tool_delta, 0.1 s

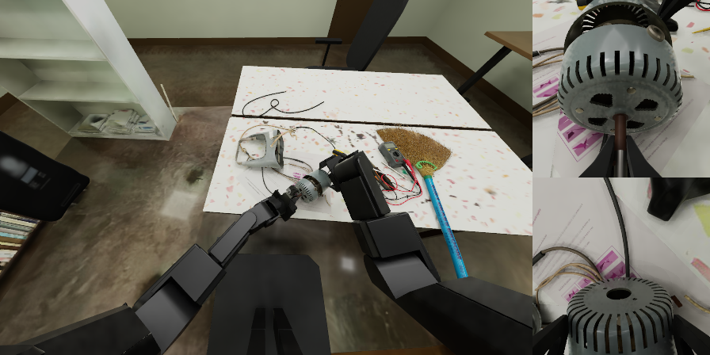R 245 537 320, -17 94 29, 49 34 -80, 76. L 121 571 243, 74 43 52, 57 1 -82, 8. Base. Camera 620, 1 86 51, 100 -1 0

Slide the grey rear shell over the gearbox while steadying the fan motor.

R504501502500500503468 L500500500500500500492 B500500500
